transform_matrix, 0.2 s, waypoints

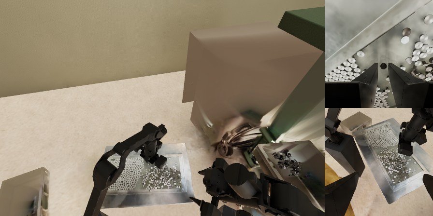R 104 -115 277, 36 66 -66, 88 -48 -1, 86. L 305 74 16, -19 14 -97, -61 -79 1, 13. Camera -51 1 847, 67 -2 -74, -4 -100 -2
right matrix: 0.324 0.876 0.358 0.104 0.574 -0.482 0.661 -0.115 0.752 -0.009 -0.659 0.277; gripper: 0.086
left matrix: 0.767 -0.614 -0.188 0.305 -0.599 -0.789 0.136 0.074 -0.232 0.009 -0.973 0.016; gripper: 0.013

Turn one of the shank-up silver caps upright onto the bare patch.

right matrix: 0.324 0.875 0.360 0.104 0.577 -0.484 0.658 -0.115 0.750 -0.005 -0.662 0.277
left matrix: 0.768 -0.615 -0.177 0.308 -0.601 -0.789 0.132 0.073 -0.221 0.005 -0.975 0.016; gripper: 0.015
